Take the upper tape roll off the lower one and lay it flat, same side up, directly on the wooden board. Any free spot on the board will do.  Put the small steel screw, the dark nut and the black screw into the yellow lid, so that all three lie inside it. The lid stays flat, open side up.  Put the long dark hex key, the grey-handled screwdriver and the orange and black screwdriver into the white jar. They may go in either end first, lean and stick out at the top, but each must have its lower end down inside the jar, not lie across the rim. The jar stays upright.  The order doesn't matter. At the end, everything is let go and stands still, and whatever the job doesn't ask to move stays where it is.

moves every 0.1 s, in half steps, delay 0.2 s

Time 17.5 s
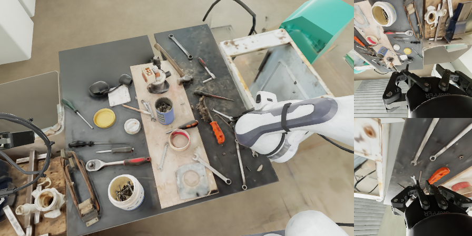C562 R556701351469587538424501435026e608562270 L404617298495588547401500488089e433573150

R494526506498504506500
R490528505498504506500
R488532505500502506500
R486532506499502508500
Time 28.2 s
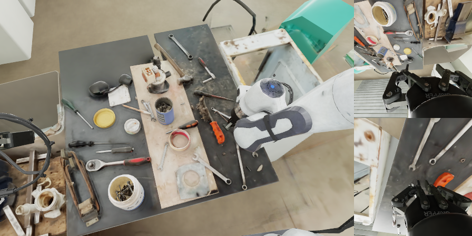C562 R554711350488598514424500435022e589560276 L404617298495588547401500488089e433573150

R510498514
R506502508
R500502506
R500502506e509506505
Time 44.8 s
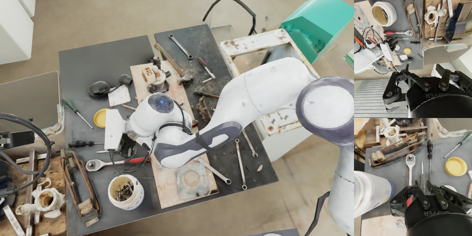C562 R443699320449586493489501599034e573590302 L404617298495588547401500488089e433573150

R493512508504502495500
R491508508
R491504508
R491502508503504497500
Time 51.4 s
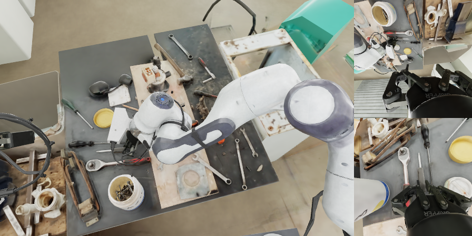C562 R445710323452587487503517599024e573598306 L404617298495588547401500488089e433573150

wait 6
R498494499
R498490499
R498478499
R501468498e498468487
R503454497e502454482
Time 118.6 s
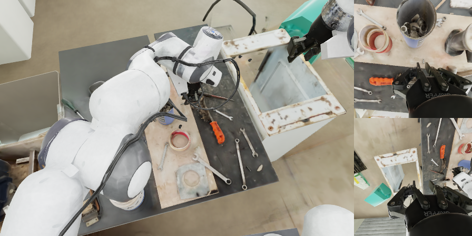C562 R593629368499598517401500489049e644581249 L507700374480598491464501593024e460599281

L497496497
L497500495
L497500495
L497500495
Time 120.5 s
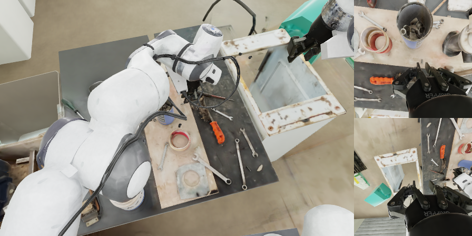C562 R593629368499598517401500489049e644581249 L506698374480598491464501593024e460599281

L503506505
L503510509
L503512511501502498500
L501516515501504498506
L502522520501504498506
L502524520501504498506
L505528518
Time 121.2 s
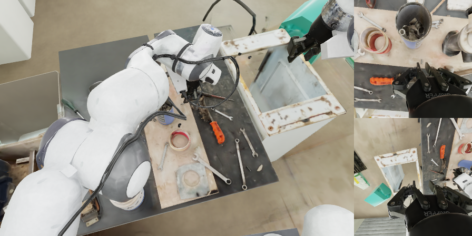C562 R593629368499598517401500489049e644581249 L506698375480598492466501594029e460599281

L507530517
L507528517
L507530517
L507530517
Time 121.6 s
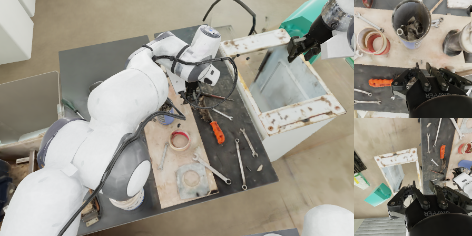C562 R593629368499598517401500489049e644581249 L506700375480598492467501594030e460600282

L507528517
L507530519
L505530518
L505528518
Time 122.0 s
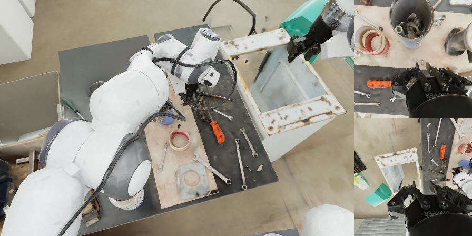C562 R593629368499598517401500489049e644581249 L506703375480598491467502594030e460601282

L505530518
L505530518
L504528520
L504530520
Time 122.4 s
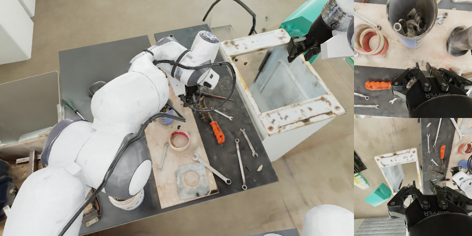C562 R593629368499598517401500489049e644581249 L506706375481598491467502594030e460602282

L504530520
L506530521
L506528521
L505528523
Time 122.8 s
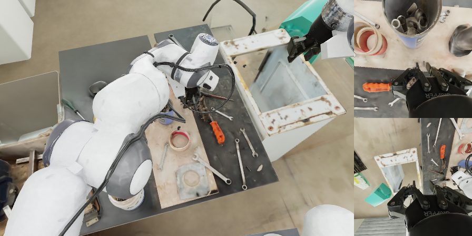C562 R593629368499598517401500489049e644581249 L506708374481598491467502594030e460603283

L507528525
L500500500500500500500
L500500500
hold
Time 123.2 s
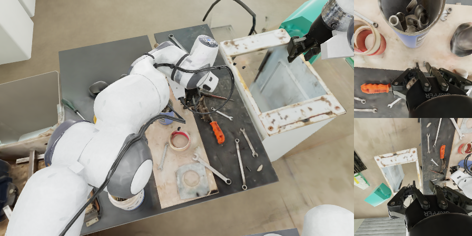C562 R593629368499598517401500489049e644581249 L506709375481598491467502594030e460604283

hold
L500500500500500500470
L500500500500500500470
L500500500500500500470
L501502498500500500485
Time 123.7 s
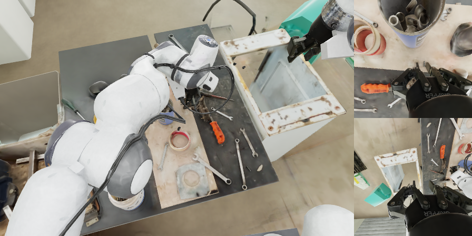C562 R593629368499598517401500489049e644581249 L506709375481598491467502594023e460604283

L500502500500500500493
L500500500500500500493
L500500500500500500493
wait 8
L500496500
L500492500
L500478500
L500466500
L495444496
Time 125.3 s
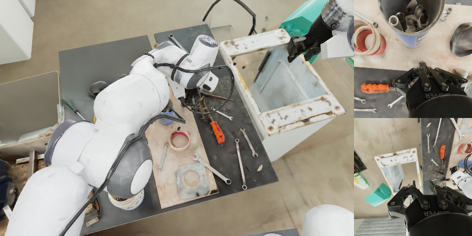C562 R593629368499598517401500489049e644581249 L506709375481598491467502594008e460604283

L489428494
L476404488
L465386485496500499493
L448374479
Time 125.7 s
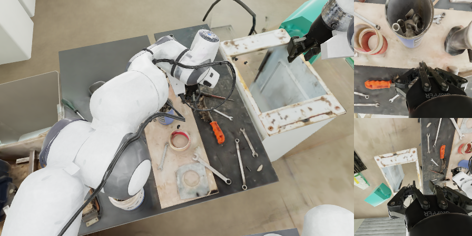C562 R593629368499598517401500489049e644581249 L506702376481598493467501595008e459600282

L435368473497498495493
L415382464496498492493
L400400457497498491493
L396438456497498491493
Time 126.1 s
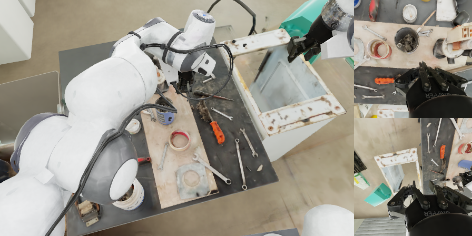C562 R593629368499598517401500489049e644581249 L497682376481598495468499595008e453586277

L402468458499498489493
L410490460499498489493
L445500468499498491493
L450508473499498491493
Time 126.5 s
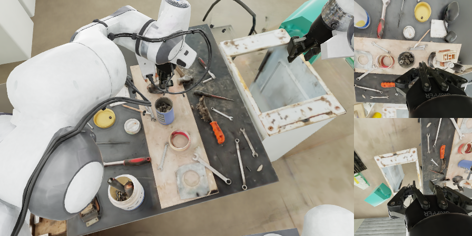C562 R593629368499598517401500489049e644581249 L481673373483598494468500595008e445574271

L449512477501498490493
L435516479502498488493
L448510485501498490493
L440512485501498490493
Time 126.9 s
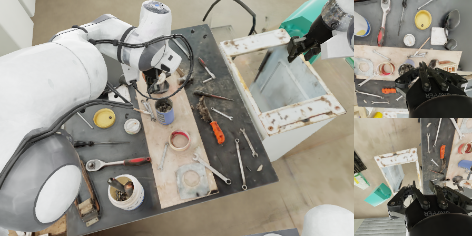C562 R593629368499598517401500489049e644581249 L469676369486599494468501595008e439568267

L440514485503498490493
L432518484504498489493
L447512487503498490493
L443514488503498490493
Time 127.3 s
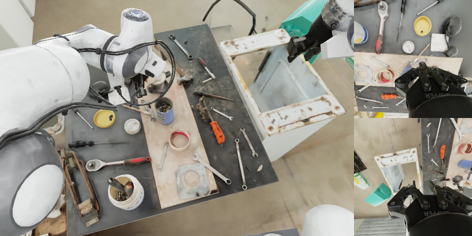C562 R593629368499598517401500489049e644581249 L458680366488599495468501595008e435565265

L440516489503498490493
L432522489503498490493
L446516491503496490493
L444518492503496490493
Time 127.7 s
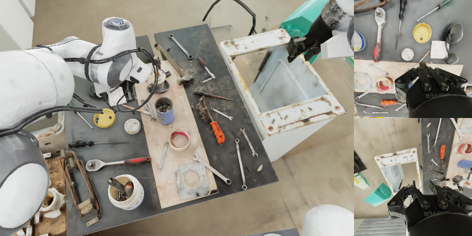C562 R593629368499598517401500489049e644581249 L449683364490599496469501595008e431563263

L442520492503498490493
L434524491503498490493
L449516496503498490493
L444518497505496491493
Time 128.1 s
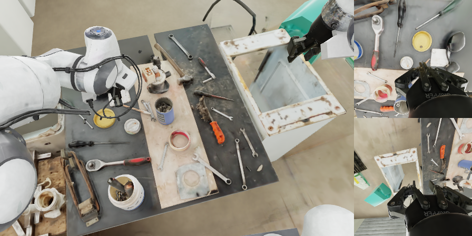C562 R593629368499598517401500489049e644581249 L437689362493600496469501595008e427563262

L442520496505496491493
L434526496505498491493
L450518499504498493493
L449526500504498493493
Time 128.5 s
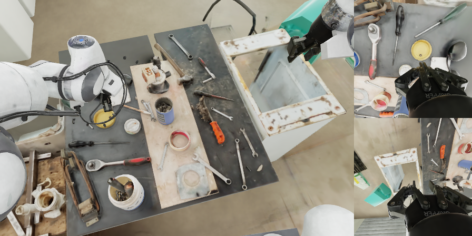C562 R593629368499598517401500489049e644581249 L428693360495600497468501595008e424563262

L455530504504496493493
L458532505503496490493
L467540510502496492493
L476544515502498492493
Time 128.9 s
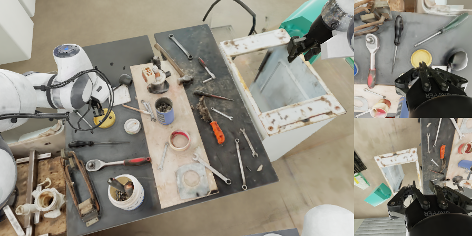C562 R593629368499598517401500489049e644581249 L419697357497600498469500595008e421563262

L488544519502498494493
L497536522502498494493
L501532523504498495493
L501526523504498495493
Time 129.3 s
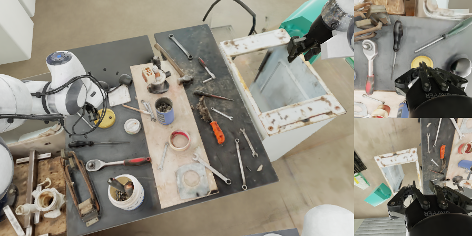C562 R593629368499598517401500489049e644581249 L415703355498600498469501595008e419564263

L501524523
L499526523
L499522523
L499522523
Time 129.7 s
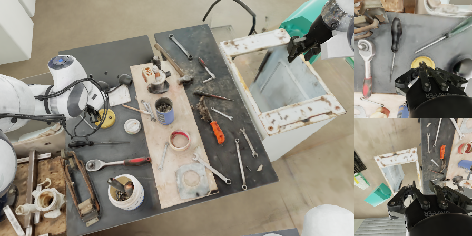C562 R593629368499598517401500489049e644581249 L415706355499600499469501595008e418566265

L499522523
L499518523
L498514525
L498512525
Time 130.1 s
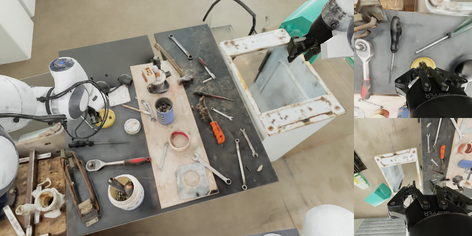C562 R593629368499598517401500489049e644581249 L415708355499600499469501595008e418566266

L498510525
L498508525
L498508525
L499508523
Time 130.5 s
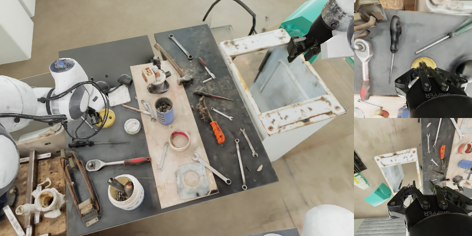C562 R593629368499598517401500489049e644581249 L415708355499600499469501595008e418567266

L501506521
L503504516
L503502509
L503500503
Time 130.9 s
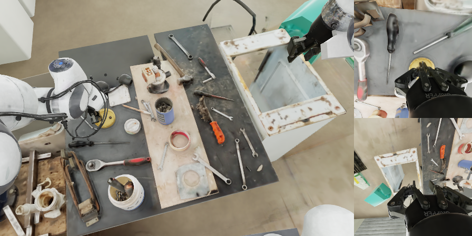C562 R593629368499598517401500489049e644581249 L415709358500600500468500595008e417568267

hold
L501496496
L499496496
L499496496
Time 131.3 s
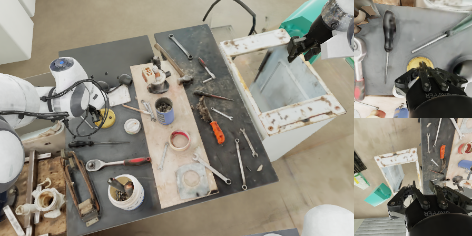C562 R593629368499598517401500489049e644581249 L415710359501600500468500595008e417569268

L499496496
L499496496
L499496496
L499496496
L499496496
L499496496
L499496496
L501496496
L501496498
L501496498
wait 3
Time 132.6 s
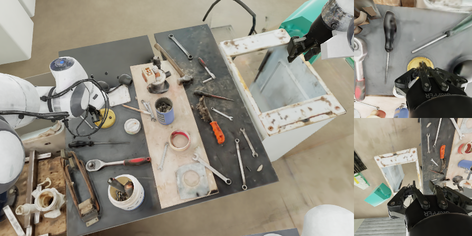C562 R593629368499598517401500489049e644581249 L415709359500600500468500595008e418569268

hold
hold
L501500498500498500514
L501500498500498500509
L501492498500498500509
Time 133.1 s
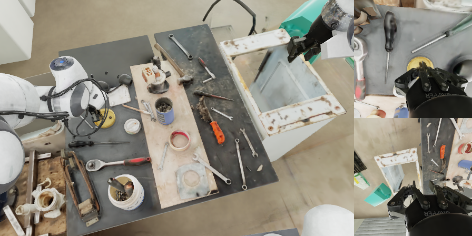C562 R593629368499598517401500489049e644581249 L415709359500600500468500595008e418569268

L501484498
L506466496
L513452494
L537438484500492500500
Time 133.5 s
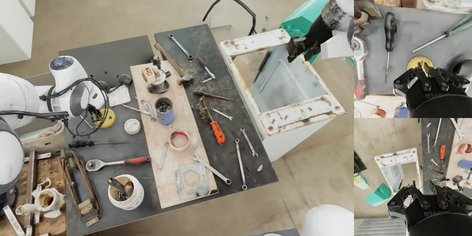C562 R593629368499598517401500489049e644581249 L415708359500600500467500595017e418568267

L559432475500488500500
L579442464500484500500
L587452457500482500500
L586462456500480500500
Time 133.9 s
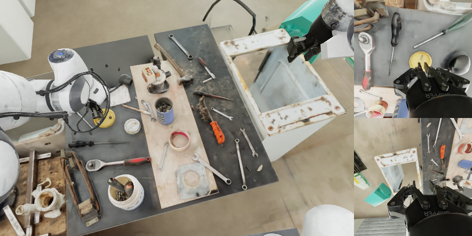C562 R593629368499598517401500489049e644581249 L420700358500600500465500594017e420564263

L583470457500480500508
L581472459500480500508
L580474461500480500508
L582474461502480501505
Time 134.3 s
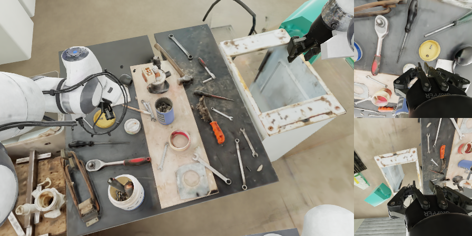C562 R593629368499598517401500489049e644581249 L435693352500600499456501590024e426559257

L584472462502480501505
L584472462502480501500
L584474460500478500505
L584476462500478500505
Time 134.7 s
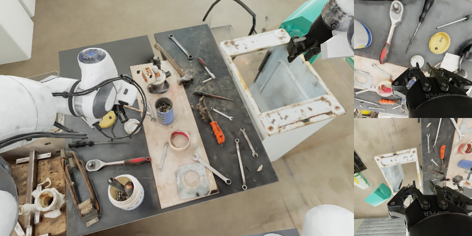C562 R593629368499598517401500489049e644581249 L448690347500600500448501586029e430556252

L584476462500478500500
L585478464502480501500
L585480464502480501500
L585482464502480501500
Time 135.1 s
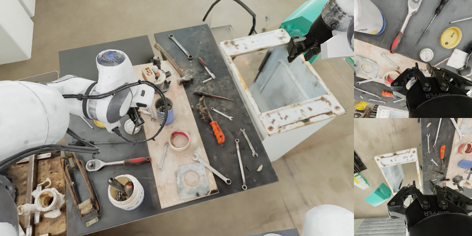C562 R593629368499598517401500489049e644581249 L462686341500600499440501580034e434554248

L585484464502478501505
L585486464502478501505
L583486466502480501500
L583488466502480501500
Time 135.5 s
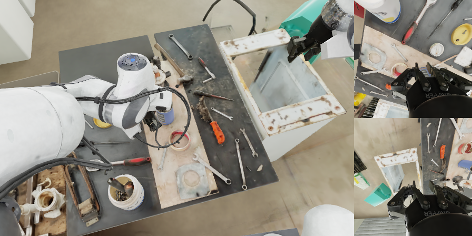C562 R593629368499598517401500489049e644581249 L476684336500600499433501574038e437553245

L584488468501480503500
L583490470501478503500
L584490473501480503500
L587490478502480501500
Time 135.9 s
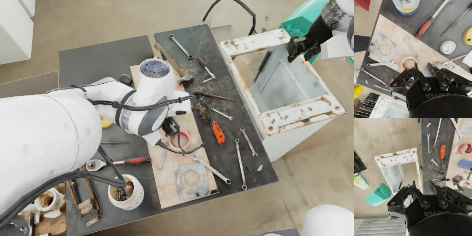C562 R593629368499598517401500489049e644581249 L489683329501600499426501567039e440553243

L583492483502480501500
L575502489501482503500
L565512494501486503500
L556520501501488503500
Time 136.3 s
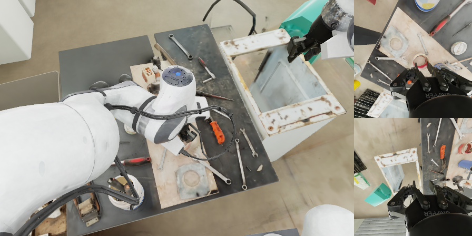C562 R593629368499598517401500489049e644581249 L502682323501600499420502560039e443553242

L542522512503492503500
L532530519503494503500
L524534523503496503500
L521536526
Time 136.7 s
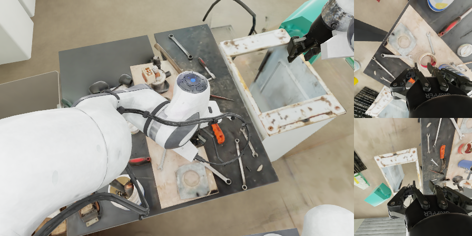C562 R593629368499598517401500489049e644581249 L507683320501600498417501556039e445553243

L521534526
L522532528
L521530528506498500500
L518532529506498500500
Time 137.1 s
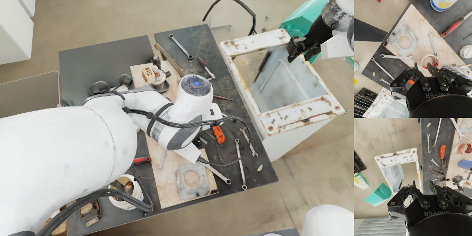C562 R593629368499598517401500489049e644581249 L508686319500600497417501556039e446554244

L516528528506498500500
L516524528506498500500
L516520528506498500500
L516516528506498500500
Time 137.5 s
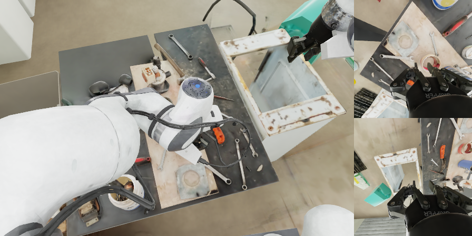C562 R593629368499598517401500489049e644581249 L509688319500600497417501555039e446555246

L514514530506500500500
L514514530506500500500
L513514525
L510512516
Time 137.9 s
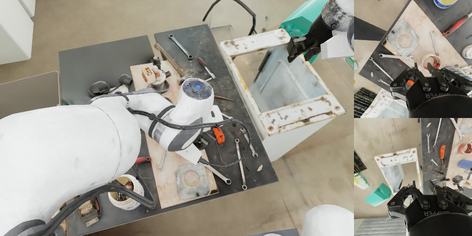C562 R593629368499598517401500489049e644581249 L509689320500600499416500555039e447556247

L505506510
L501500503
L498496499
L496494499
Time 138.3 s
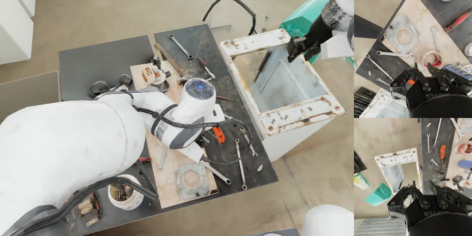C562 R593629368499598517401500489049e644581249 L511691323500600499416500555039e448557249

L497494497
L497494497
L497494497
L497494497
L497494497
L497494497
L497494497
L497496497
L495498496
L496500494
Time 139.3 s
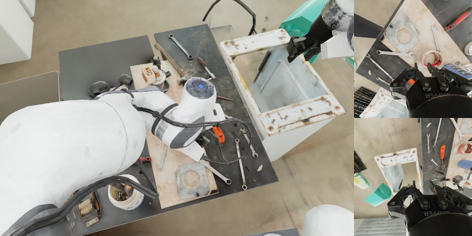C562 R593629368499598517401500489049e644581249 L511690323500600500416500555039e448557250

L496500494
L496502494
L496502494
L496500494
L497500497
hold
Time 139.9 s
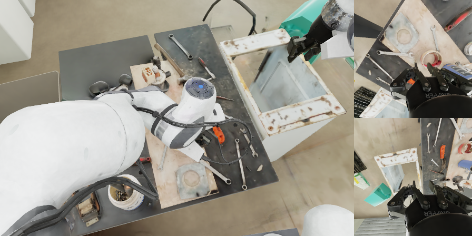C562 R593629368499598517401500489049e644581249 L511690323500600500416500555039e448557249

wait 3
L494512504
L490524511
L490536511
L496544513
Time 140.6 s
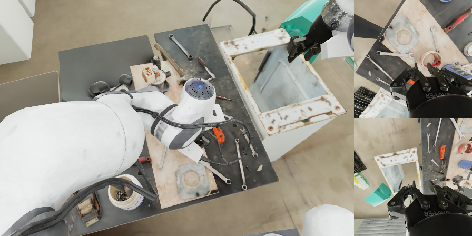C562 R593629368499598517401500489049e644581249 L510691322499600500416500555039e447557249

L502548513
L508550513
L510544514
L510540514
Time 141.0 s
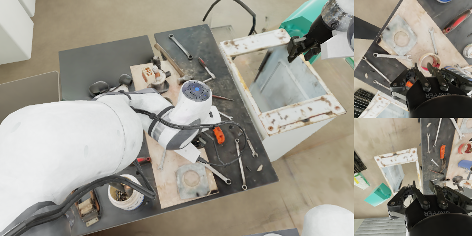C562 R593629368499598517401500489049e644581249 L508693322498600499416499555039e447558250

L510538514
L510536514
L512534514
L511530512
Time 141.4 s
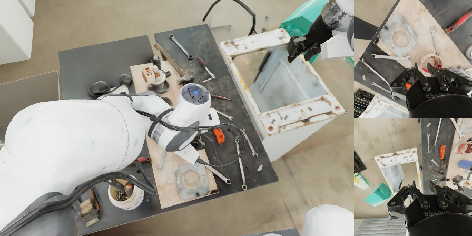C562 R593629368499598517401500489049e644581249 L507697322499600499416499555039e448559252

L511528512
L511526512
L511524512
L511524510501500496492
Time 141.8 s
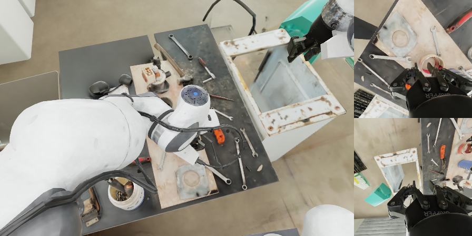C562 R593629368499598517401500489049e644581249 L507698322499600499416500555039e448560253

L511522510501500496492
L511522510501500496492
L511522512
L511522512
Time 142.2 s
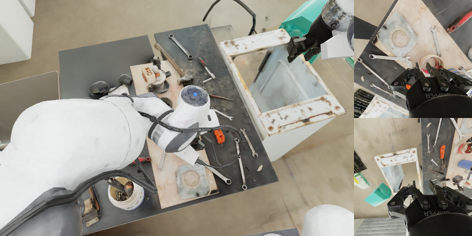C562 R593629368499598517401500489049e644581249 L507699322499600499416500555031e448560254

L510520509
L508514507
L508506507
L506498506
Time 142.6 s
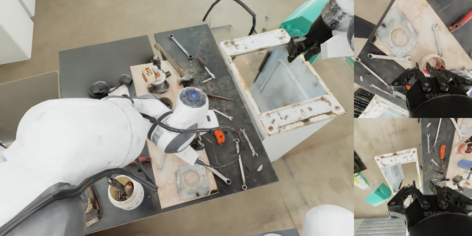C562 R593629368499598517401500489049e644581249 L508701323500600499416501554031e449561255

L506494506
L503494505501500503470
L499496502499500502470
L496500499499500502470
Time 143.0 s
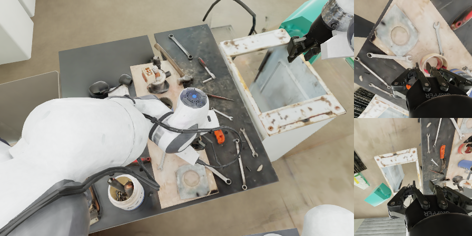C562 R593629368499598517401500489049e644581249 L509701324501600500416501555030e449561255

L495500496499500502485
L495500496499500502495
L495500496
L495500496
